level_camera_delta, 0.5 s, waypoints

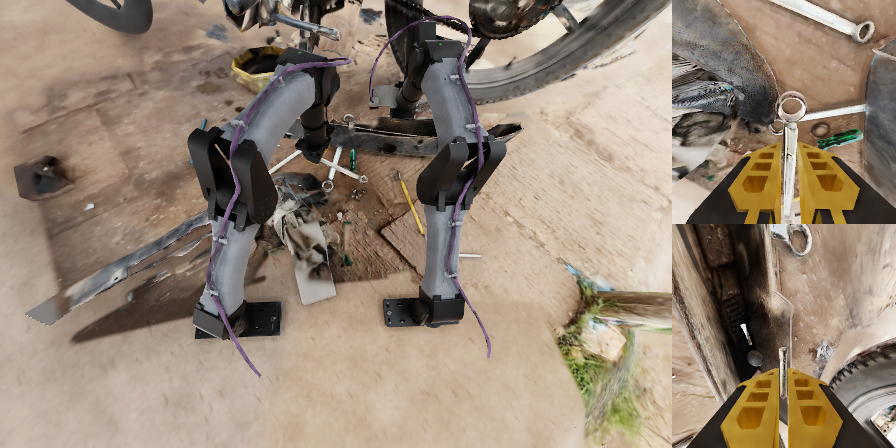R 206 455 542, 2 89 45, 11 -45 88, 4. L -43 473 380, 2 100 2, 46 -3 89, 11. Camera 589, 2 94 33, 100 -2 0

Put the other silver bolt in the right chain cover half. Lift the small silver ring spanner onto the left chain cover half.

R502548498490501498496 L501501499500500500489
